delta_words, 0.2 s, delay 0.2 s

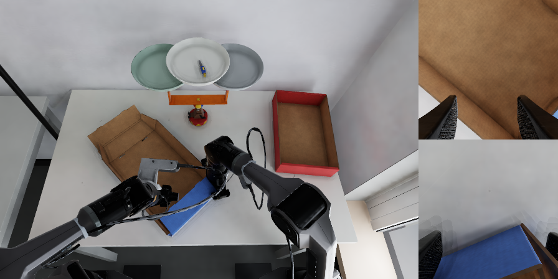R 39 827 292, -8 99 -7, 29 -4 -96, 93. L -127 730 224, 2 95 30, 100 0 -7, 54. Camera 850, 3 87 48, 100 -3 0

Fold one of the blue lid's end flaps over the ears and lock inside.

R left 1 up 1 away 11 tipaway 2 cw 1 tipleft 1 open 1 L right 37 up 5 near 12 tipaway 5 cw 19 tipright 2 open 1
